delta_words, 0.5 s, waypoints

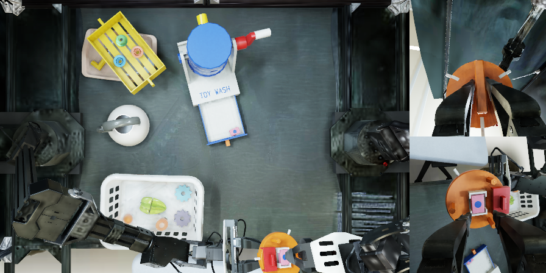R 183 545 -224, -49 76 -42, -87 -48 15, 26. L 154 614 -251, 95 -29 10, -3 26 97, 12. Camera 870, 1 100 1, 100 -1 0

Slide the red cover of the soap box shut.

R left 34 up 21 away 1 tipaway 11 ccw 1 tipright 10 close 1 L right 1 away 2 tipaway 0 close 12
